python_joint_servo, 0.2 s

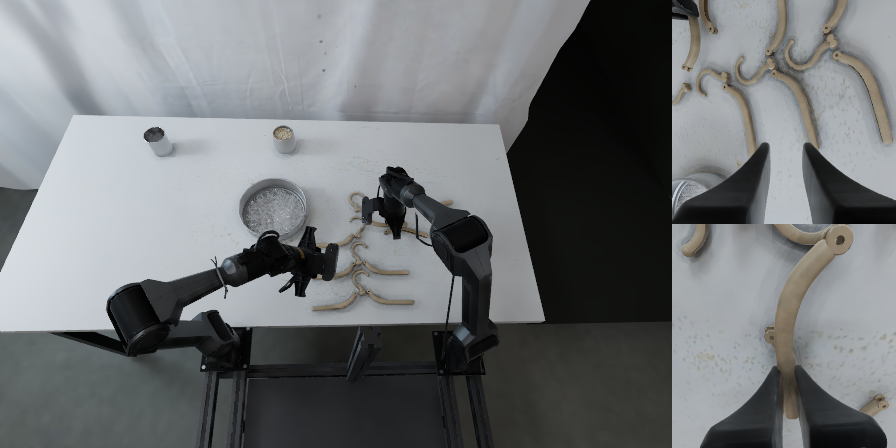R joints 29 120 -84 -8 64 -61, 354 -143 47, 0 -16 -99, 100 4 0, 11. L joints -54 70 -41 0 36 50, 182 70 144, 29 -37 -88, -92 13 -36, 22. Camera -165 25 1021, 47 0 -89, 3 -100 1
right.servo_j([0.500, 2.088, -1.469, -0.146, 1.122, -1.068])
right.gripper.move(0.011)
left.servo_j([-0.948, 1.219, -0.723, 0.002, 0.626, 0.867])
left.gripper.move(0.022)

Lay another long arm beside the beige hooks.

right.servo_j([0.486, 2.121, -1.521, -0.143, 1.143, -1.085])
right.gripper.move(0.000)
left.servo_j([-0.948, 1.219, -0.722, 0.002, 0.626, 0.870])
